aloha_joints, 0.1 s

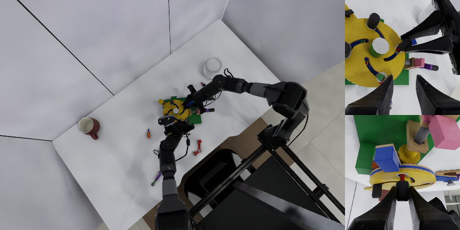R joints 20 112 -68 62 41 77, 373 -53 122, 18 68 -71, -97 26 0, 17. L joints -31 101 -56 -74 26 52, 321 7 142, 27 -67 -69, -42 -73 55, 32. Camera 240 140 1022, 15 -12 -98, -63 -78 0
[-0.549, 1.771, -0.976, -1.287, 0.456, 0.905, 0.32, 0.345, 1.953, -1.179, 1.082, 0.710, 1.344, 0.17]

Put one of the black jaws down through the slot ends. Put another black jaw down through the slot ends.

[-0.549, 1.771, -0.976, -1.287, 0.456, 0.905, 0.32, 0.346, 1.959, -1.175, 1.083, 0.703, 1.337, 0.02]
